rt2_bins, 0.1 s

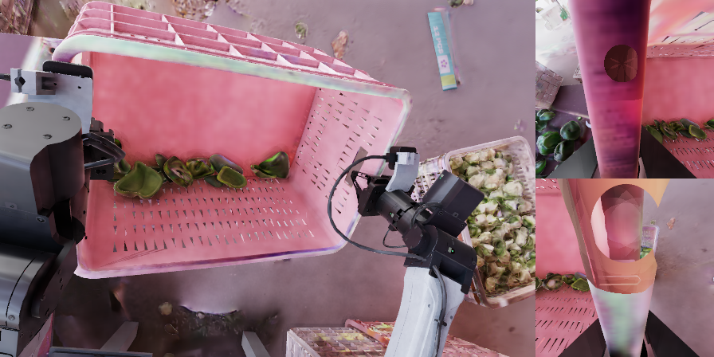R 469 -262 247, 61 33 -73, 21 -95 -25, 15. L 435 215 414, 75 29 -59, 19 -96 -22, 16. Camera 302 32 850, 21 -17 -96, 13 -97 20

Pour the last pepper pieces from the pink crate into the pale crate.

0 132 127 137 128 119 126 255 129 128 136 129 119 126 255
